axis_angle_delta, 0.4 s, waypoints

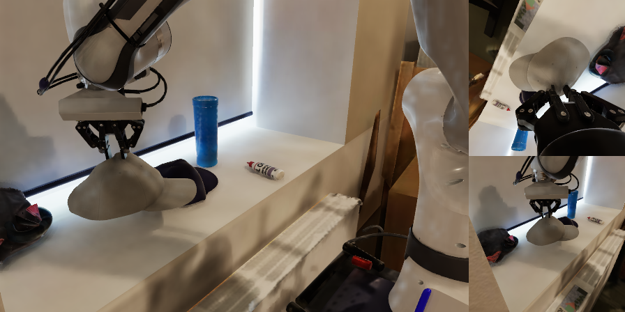R 626 140 189, 16 -19 -97, 78 63 1, 27. Camera -60 630 497, 57 -74 -35, -80 -60 0

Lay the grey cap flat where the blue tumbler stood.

position: -8.1 -15.6 4.5; rotation: 0.03 0.20 0.98 2.9; gripper: 0.0
